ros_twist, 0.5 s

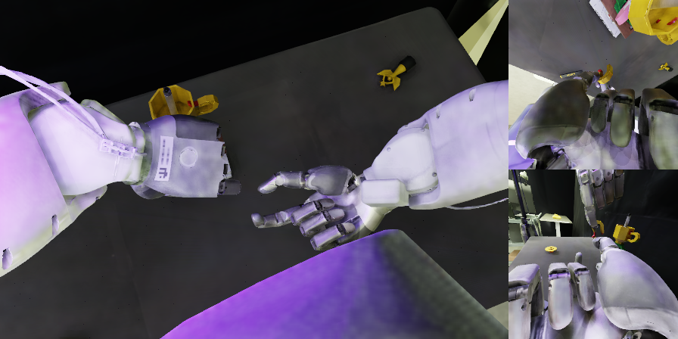R 360 -53 196, 33 91 25, 48 -40 78, 36, tips -32 -73 202, -27 -116 199, -14 -76 99, 6 -79 90, 22 -88 79. L 401 10 231, 24 -13 -96, -18 -98 9, 9, tips -40 87 192, -38 103 191, -18 73 100, 1 74 93, 22 80 85. Camera 187 29 789, 35 -14 -93, -37 -93 0

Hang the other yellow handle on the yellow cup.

right_twist: {linear: {x: 0.000, y: 0.000, z: 0.000}, angular: {x: 0.00, y: 0.00, z: 0.00}}
right_gripper: {position: 0.038}
right_thumb: {thumb_x: 0.000, thumb_y: 0.000, thumb_z: 0.000}
right_index: {index_x: 0.000, index_y: 0.000, index_z: 0.000}
right_middle: {middle_x: 0.000, middle_y: 0.000, middle_z: 0.000}
right_ring: {ring_x: 0.000, ring_y: 0.000, ring_z: 0.000}
right_little: {little_x: 0.000, little_y: 0.000, little_z: 0.000}
left_twist: {linear: {x: 0.034, y: 0.022, z: 0.029}, angular: {x: -0.12, y: 0.20, z: 0.38}}
left_gripper: {position: 0.000}
left_thumb: {thumb_x: 0.000, thumb_y: 0.000, thumb_z: 0.000}
left_index: {index_x: 0.000, index_y: 0.000, index_z: 0.000}
left_middle: {middle_x: 0.000, middle_y: 0.000, middle_z: 0.000}
left_ring: {ring_x: 0.000, ring_y: 0.000, ring_z: 0.000}
left_little: {little_x: 0.000, little_y: 0.000, little_z: 0.000}
